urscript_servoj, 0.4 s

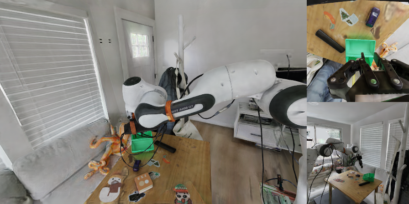R joints -1 19 11 -87 -22 115 67, 709 47 164, 20 -23 -95, 75 66 0, 30. Camera 321 491 578, 50 -79 -36, -86 -51 -6
servoj([-0.0107, 0.3327, 0.1985, -1.5163, -0.3903, 1.9992, 1.1640])
rq_move(168)

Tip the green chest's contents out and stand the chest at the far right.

halt
